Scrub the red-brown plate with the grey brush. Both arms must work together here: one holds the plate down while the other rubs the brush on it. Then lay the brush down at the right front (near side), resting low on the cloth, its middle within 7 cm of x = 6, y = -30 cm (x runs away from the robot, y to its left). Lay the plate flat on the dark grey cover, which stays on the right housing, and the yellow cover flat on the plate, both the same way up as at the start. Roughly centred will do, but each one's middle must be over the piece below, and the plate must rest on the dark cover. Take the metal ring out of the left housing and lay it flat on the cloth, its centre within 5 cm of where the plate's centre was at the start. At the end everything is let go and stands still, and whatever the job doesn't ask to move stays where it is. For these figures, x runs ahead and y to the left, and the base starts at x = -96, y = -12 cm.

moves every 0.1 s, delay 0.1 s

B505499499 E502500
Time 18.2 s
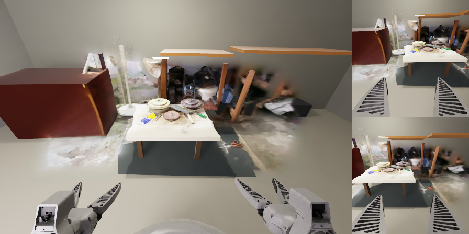C530 R571608330500533594600502500119e551563167 L438612328497536593600502502119e442559165 E500530

B510499499
B515499499
B519498499
B521498499
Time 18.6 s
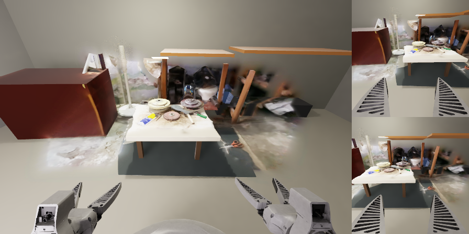C530 R570609331499533594600502500119e551564168 L437613328497536593600502503119e441560165 E500530

B521498499
B522498499
B522498499
B522498499
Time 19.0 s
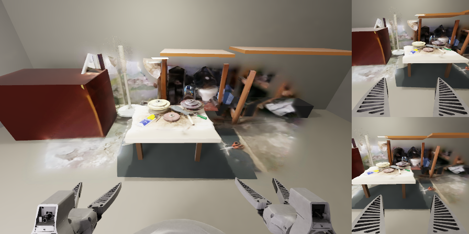C530 R570609331499533594600502501119e552564168 L437613327496536593600502503119e442560164 E500530

B522497498
B521497498
B521497498
B521497499
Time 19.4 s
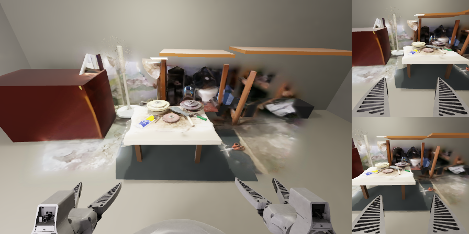C530 R571608330499533594600502501119e553563167 L438612327497536593600502503119e443559164 E500530

B522497499
B522498498
B522498498
B522498498
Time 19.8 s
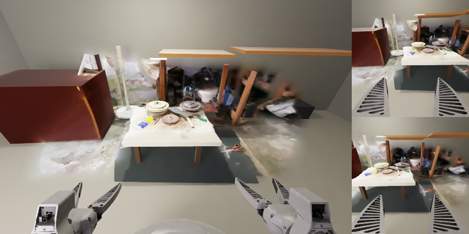C530 R571609331499533594600502501119e553564168 L438613328496536593600502503119e443560165 E500530

B522497499
B522497499
B522497499
B522497498
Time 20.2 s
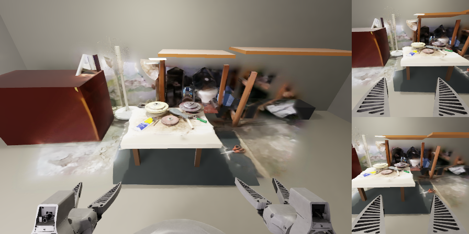C530 R568609330499533594600502500119e549564167 L435613327497536593600502503119e439560164 E500530

B521498498
B521498498
B521498499
B522497499
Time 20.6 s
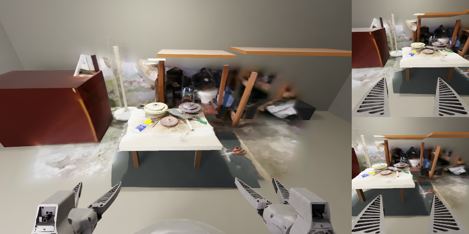C530 R570608326499533594600502501119e552563163 L438612323497536593600502503119e442559160 E500530

B522497498
B522497498
B522497498
B522498499
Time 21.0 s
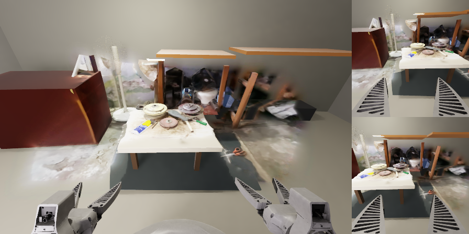C530 R570609331499533594600502500119e551564168 L438613328497536593600502503119e442560165 E500530

B522498499
B522498499
B521497498
B521497498
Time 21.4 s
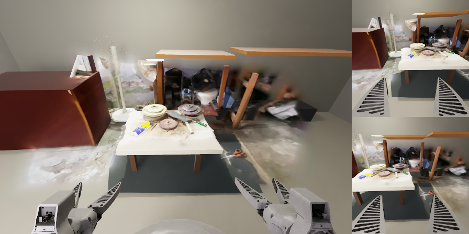C530 R569607331499533594600502501119e552562168 L437611327496536593600502503119e442558165 E500530

B521497498
B522497498
B522498499
B522498499
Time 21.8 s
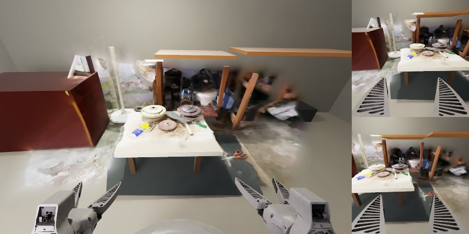C529 R570606331499533594600502501119e552561168 L437610328496536593600502503119e442557165 E500530

B522498499
B522498498
B522497498
B522497498
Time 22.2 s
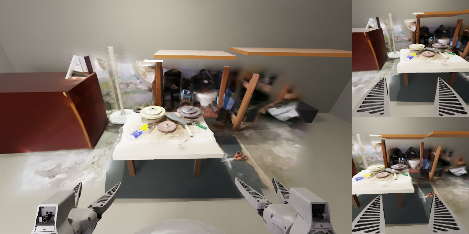C530 R570608332499533594600502501119e552563169 L437612329497536593600502503119e442559166 E500530

B521497499
B521497499
B521498498
B522498498
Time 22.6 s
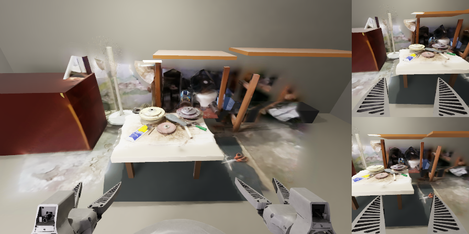C529 R569606332500533594600502500119e550561169 L437610329497536593600502502119e440557167 E500530

B522498498
B522498499
B522497499
B522497499
